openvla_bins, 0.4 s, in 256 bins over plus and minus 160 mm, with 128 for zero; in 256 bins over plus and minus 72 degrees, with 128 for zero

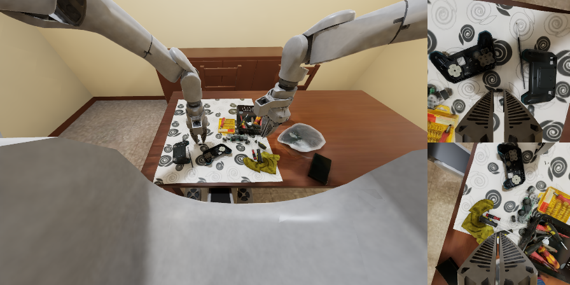R 242 -35 591, 1 64 77, -34 -72 60, 4. L -77 -8 695, 2 64 77, -99 14 -9, 25. Base. Head 0 51. Camera 560, -1 -64 -77

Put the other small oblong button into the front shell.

128 128 128 128 128 128 11 129 134 133 127 128 127 51 128 128 128 128 128
